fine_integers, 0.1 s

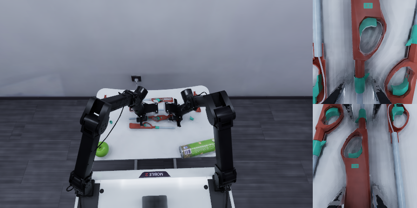R 377 -89 11, -1 71 -71, 100 2 1, 34. L 380 42 16, 1 -26 -96, -100 -3 0, 31. Camera -96 -13 996, 50 -1 -87, -4 -100 -1
37687,-8931,1133,-17350,-17822,-7254,3411,38010,4196,1632,21150,-20507,2880,3142

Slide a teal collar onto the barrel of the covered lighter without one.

37659,-8801,1404,-17338,-17819,-7256,4984,38010,4196,1632,21150,-20507,2880,3192
